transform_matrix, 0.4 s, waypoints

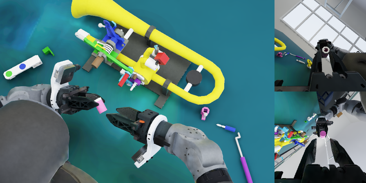R 197 -44 225, 7 95 -30, -69 27 68, 34. L 208 9 218, 11 -88 46, -69 26 67, 17. Camera 6 -175 949, 33 14 -93, 40 -92 0
right matrix: -0.722 -0.687 0.073 0.197 -0.156 0.265 0.952 -0.044 -0.674 0.676 -0.299 0.225; gripper: 0.034
left matrix: 0.713 -0.693 0.107 0.208 0.389 0.264 -0.883 0.009 0.584 0.671 0.458 0.218; gripper: 0.017

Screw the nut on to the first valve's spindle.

right matrix: -0.721 -0.686 0.098 0.200 -0.127 0.269 0.955 -0.014 -0.681 0.676 -0.281 0.215
left matrix: 0.713 -0.693 0.106 0.208 0.389 0.265 -0.883 0.009 0.583 0.671 0.458 0.218; gripper: 0.000
